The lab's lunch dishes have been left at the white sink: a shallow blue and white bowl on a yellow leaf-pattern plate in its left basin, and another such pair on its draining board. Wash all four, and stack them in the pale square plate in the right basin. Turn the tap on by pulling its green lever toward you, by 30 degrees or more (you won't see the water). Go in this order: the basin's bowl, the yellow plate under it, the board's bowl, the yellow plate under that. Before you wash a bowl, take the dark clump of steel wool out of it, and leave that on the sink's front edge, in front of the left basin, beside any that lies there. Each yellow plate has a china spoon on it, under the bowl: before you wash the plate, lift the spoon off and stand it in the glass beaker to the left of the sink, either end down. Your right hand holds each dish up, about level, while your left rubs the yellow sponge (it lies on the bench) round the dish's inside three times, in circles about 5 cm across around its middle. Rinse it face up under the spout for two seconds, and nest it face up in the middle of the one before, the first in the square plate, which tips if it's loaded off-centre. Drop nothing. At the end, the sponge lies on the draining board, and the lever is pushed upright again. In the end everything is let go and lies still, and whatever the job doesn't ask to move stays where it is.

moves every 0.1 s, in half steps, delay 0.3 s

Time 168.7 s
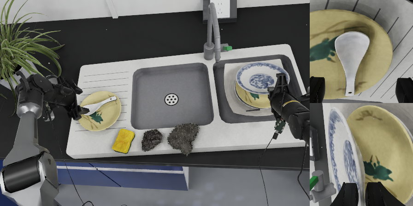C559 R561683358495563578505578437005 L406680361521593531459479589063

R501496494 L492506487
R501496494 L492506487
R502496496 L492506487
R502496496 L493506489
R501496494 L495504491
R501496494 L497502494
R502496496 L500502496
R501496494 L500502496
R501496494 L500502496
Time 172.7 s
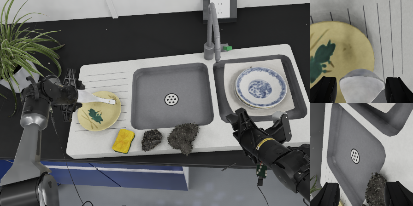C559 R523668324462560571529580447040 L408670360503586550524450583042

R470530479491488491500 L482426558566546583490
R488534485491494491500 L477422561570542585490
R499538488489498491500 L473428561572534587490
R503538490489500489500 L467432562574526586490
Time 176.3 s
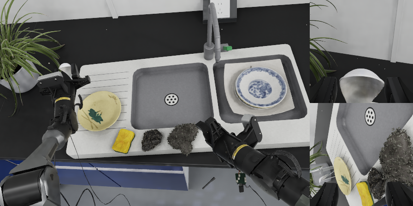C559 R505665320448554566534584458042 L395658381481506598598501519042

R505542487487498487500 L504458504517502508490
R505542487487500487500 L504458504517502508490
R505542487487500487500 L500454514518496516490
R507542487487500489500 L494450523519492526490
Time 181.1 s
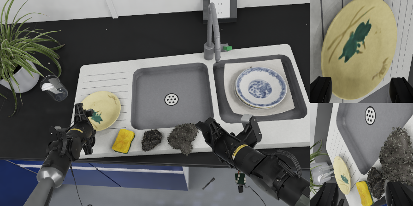C559 R505665319448554566535584458042 L416683341496572570499430572051

R507542489487498487500 L506510513
R505542487487498487500 L504510514500506504500
R505542487487500487500 L504510514500506504500
R507542487487500487500 L504510514500504504500
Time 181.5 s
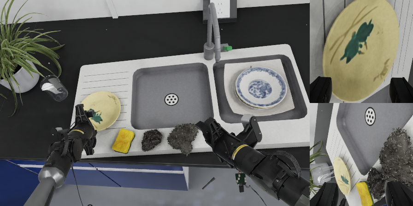C559 R505665319448554566535584458042 L416684341496571570498430571051

R507542489487500487500 L503510512
R507542489487498487500 L503510512
R507542487487498487500 L504508514
R505542487487498487500 L504508514500504504500
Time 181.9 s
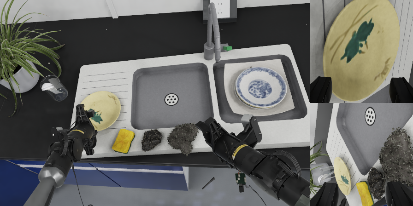C559 R505665319448554566534584458042 L417684341496571570499430571051

R505542487487500487500 L504508514500506504500
R507542487487500487500 L504508514500506504500
R507542489487500489500 L504508514500506504500
R507542489487498487500 L503508512
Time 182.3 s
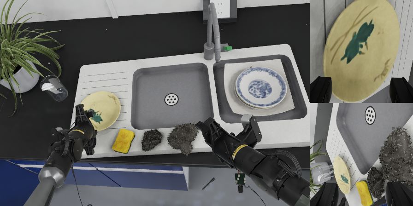C559 R505665319448554566535584458042 L416684341496571570498430571051

R507542487487498487500 L501508512
R505542487487498487500 L501508512
R507542487487500487500 L501508512
R507542487487500487500 L501510512
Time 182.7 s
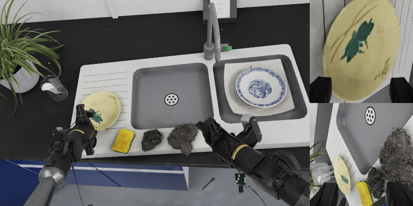C559 R505665319448554566535584458042 L417684341496571570499430571051

R507542487487500489500 L501510512
R507542487487500487500 L501508512
R507542487487498487500 L501508512
R507542487487498487500 L501508512
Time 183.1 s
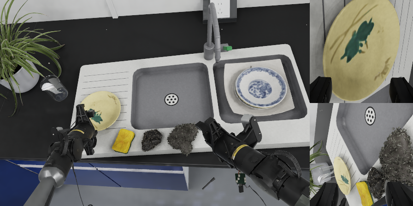C559 R505665319448554566535584458042 L417684341496571570499430571051

R507542487487498487500 L501508512
R505542487487500487500 L501508512
R507542487487500487500 L501508512
R507542487487500489500 L501522512
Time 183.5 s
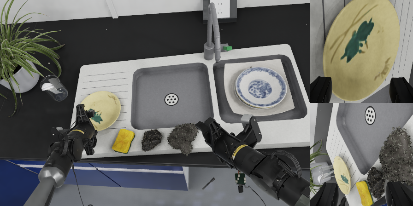C559 R505665319448554566535584458042 L417684341496571570499430571051

R507542489487498487500 L499536510498502502500
R507542487487498487500 L499556508
R505542487487498487500 L499568506498500500500
R507542487487500487500 L497562506498500502500
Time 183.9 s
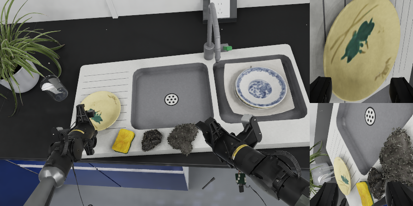C559 R505665319448554566535584458042 L417685341496572570499430572051

R507542487487500487500 L497554506
R507542487487500489500 L497540508500500502479
R507542487487498487500 L499532510500502502479
R507542487487498487500 L499534506498502502470
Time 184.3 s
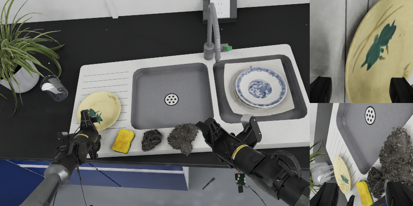C559 R505665319448554566535584458042 L417693340496573568498432573051

R505542487487498487500 L499532506500502502479
R505542487487500487500 L501528506500502502480
R507542487487500489500 L501522506500502502489
R507542487487500489500 L500524502498504504494
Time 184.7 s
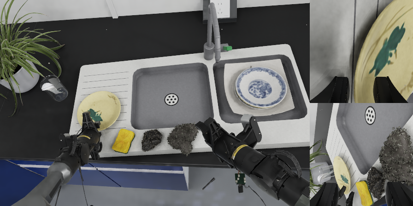C559 R505665319448554566535584458042 L417697340496573568498432573016

R507542489487498487500 L502524500496504504494
R505542487487498487500 L499490512507504505494
R505542487487498487500 L499456524517504506494
R507542487487500487500 L505430526523506506494
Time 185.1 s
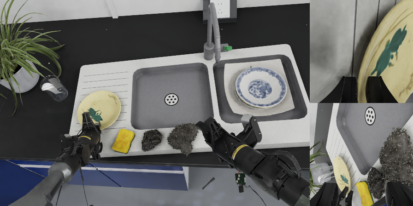C559 R505665319448554566535584458042 L416697341496572569496431572006

R507542487487500487500 L511410525529508507495
R507542487487500489500 L538414514531516505495
R507542489487500487500 L565418507535522504496
R507544487487498487500 L592428498534530502496
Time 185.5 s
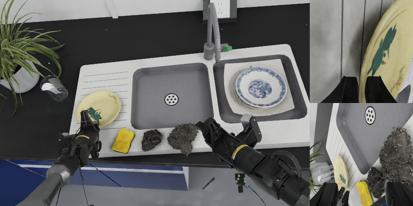C559 R505665319448554566535584458042 L416692342495569572497427569005

R507542487487498487500 L606438490532536502496
R505542487487498487500 L619446487528540501496
R505542487487500487500 L627448486526542499496
R507542487487500487500 L635448487522544500496
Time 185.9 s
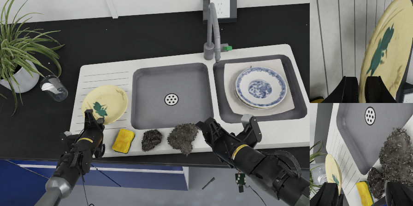C559 R505665319448554566535584458042 L426684339504561579504421561005

R507542489487500489500 L639446487520546498496
R507542489487498487500 L641454484516546498496
R507542487487498487500 L645460482514546498496
R505542487487498487500 L641460482514544496496
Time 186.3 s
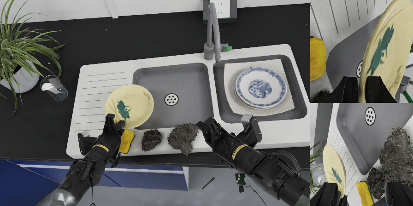C559 R505665319448554566534584458042 L446680333523556579517417554005

R507542487487500487500 L637460483514542496496
R507542487487500487500 L608464492514532496496
R507542487487500489500 L582466499514522496496
R507544487487500487500 L551472510513514494496
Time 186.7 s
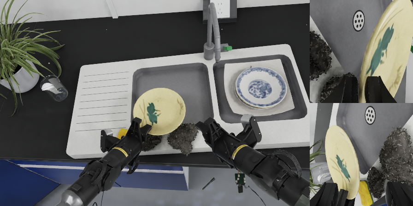C559 R505665319448554566535584458042 L466677327542556572530417547005

R507542487487498487500 L534474514513508494496
R507542487487498487500 L524474517513504494496
R507542487487498487500 L524472519513504494496
R505542487487498487500 L522472520513504494496
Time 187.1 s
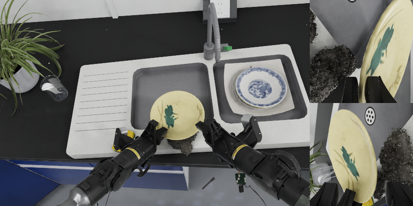C559 R505665319448554566534584458042 L476676324549556566535417544005

R507542487487500487500 L522472520513504494496
R507542487487500487500 L522474520513504494496
R507542487487500489500 L522474520513504494496
R507542489487500487500 L522474520513504494496
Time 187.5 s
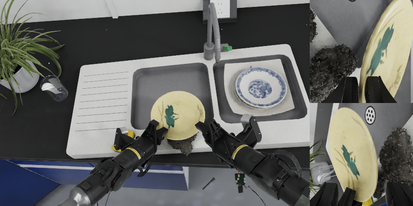C559 R505665319448554566535584458042 L476676324550556566535417544005

R507542487487498487500 L522472520513504494496
R507542487487498487500 L522472518513504494496
R505542487487498487500 L522472518513504494496
R505542487487500489500 L522472518513504494496
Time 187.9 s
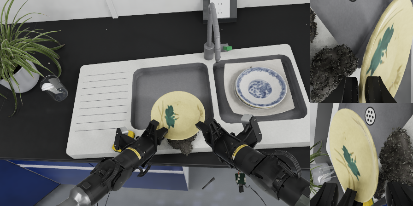C559 R505665319448554566535584458042 L476676324549556566535417544005

R507542487487500489500 L522472520513504494496
R507542487487500489500 L522472520513504494496
R507542487487498487500 L522472520513504494496
R507542487487498487500 L520472518513504494496
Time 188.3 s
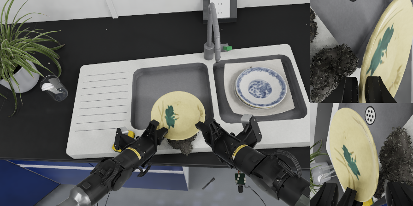C559 R505665319448554566534584458042 L476676324549556566535417544005

R505542487489498487500 L520472518513504494496
R507542487487500487500 L522474518513504494496
R507542487487500487500 L522472520513504494496
R507542489487500489500 L522472520513504494496
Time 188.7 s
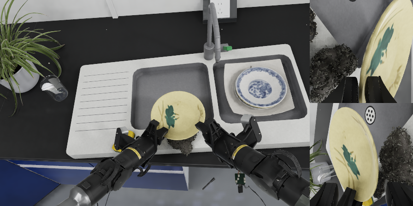C559 R505665319448554566535584458042 L476676324549556566536417544005

R507542489487500487500 L522472520513504492496
R507542487487498487500 L520472518513504492496
R505542487487498489500 L520474518513504494496
R505542487487498487500 L522474518513504494496
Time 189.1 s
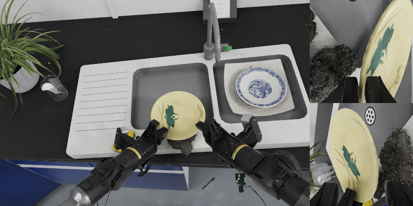C559 R505665319448554566534584458042 L476676324549556566536418544005

R507542487487500487500 L522474518515504494496
R507542487487500487500 L520474518515504494496
R507542487487500487500 L520474518515504494496
R507542489487498487500 L520472518513504494496
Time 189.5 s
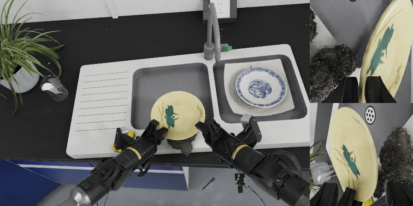C559 R505665319448554566535584458042 L476676324549556566535417544005

R507542489487498487500 L520474518513504494496
R505542487487498487500 L522474518513504494496
R507542487487500487500 L520474518513504492496
R507542487487500487500 L520474518513504492496
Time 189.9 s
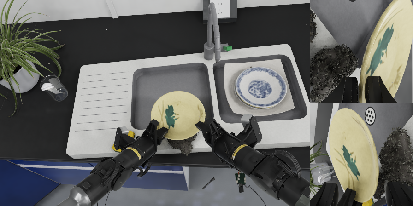C559 R505665319448554566535584458042 L476676324549556566536418544005

R507542487487500487500 L522474518513502492496
R507542489487500487500 L522472518513504494496
R507542489487500487500 L520474518515504494496
R507542487487498487500 L520474518515504494496
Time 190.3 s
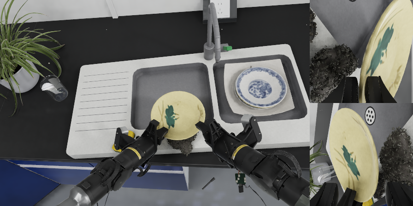C559 R505665319448554566535584458042 L476676324549556566535417544005

R503554492487498487500 L522474518513504494496
R499568494489498487500 L522474518513504494496
R492578499489498489500 L522474518513504492496
R486584504489498491500 L520474518513504492496
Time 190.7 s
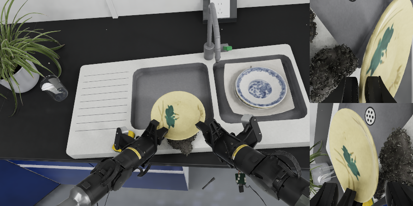C559 R505665319448554566535584458042 L476676324549556566536418544005

R483586508491498491494 L520474520513504492496
R483586508491498493494 L520474520513504494496
R486578504491498493495 L520472518513504494496
R490570499491498491500 L520474518513504494496
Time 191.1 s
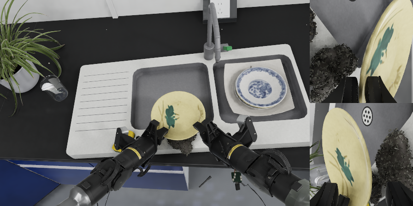C559 R503670322448554566535584458040 L476676324549556566536418544005

R497556492491500491464 L522474518513504494496
R503544488491500489465 L522472520513504494496
R506538485489500489481 L520474518513504494496
R508544481487498487495 L520470520515502492496
